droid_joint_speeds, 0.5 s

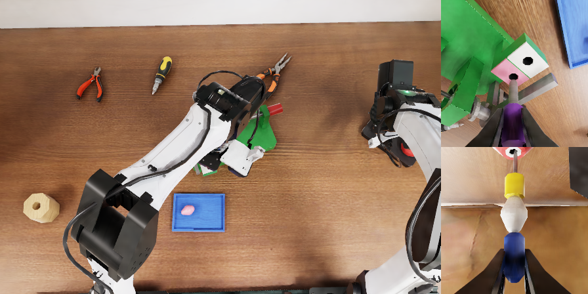R joints -8 105 71 -40 53 -109, 357 -438 145, 7 -82 -57, 100 6 3, 15. L joints -37 114 95 -74 -14 78, 320 68 125, 11 23 -97, -90 43 0, 14. Camera 39 34 883, 36 0 -93, -2 -100 -1

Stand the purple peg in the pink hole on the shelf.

[0.00, 0.01, -0.02, 0.03, 0.00, 0.00, 1.00, 0.00, 0.00, 0.00, 0.00, 0.00, 0.00, 1.00]
